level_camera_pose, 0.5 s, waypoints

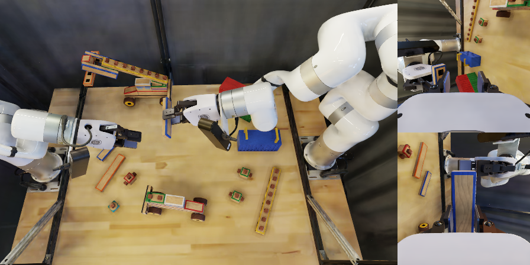R -101 675 383, -94 33 -3, -33 -94 -4, 31. L -203 699 318, 90 44 3, -44 90 0, 46. Camera 988, -2 90 44, 100 2 0
R475669346406533497467406496031 L449675330590544503456590500046

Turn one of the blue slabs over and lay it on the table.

R474666345426567497433426493019 L438677330569572503428569498047
